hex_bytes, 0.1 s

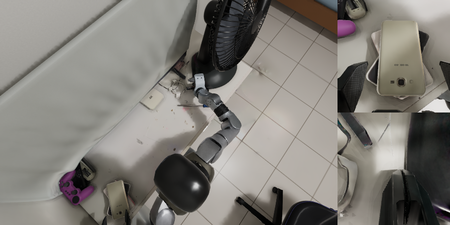R 140 873 426, -19 65 73, 98 6 20, 0. L -215 777 -207, -23 61 76, 95 -1 30, 82. Camera 884, 0 96 28, 100 0 0

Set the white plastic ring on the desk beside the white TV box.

7ED82F7EA800800800FFF800800800800800800000
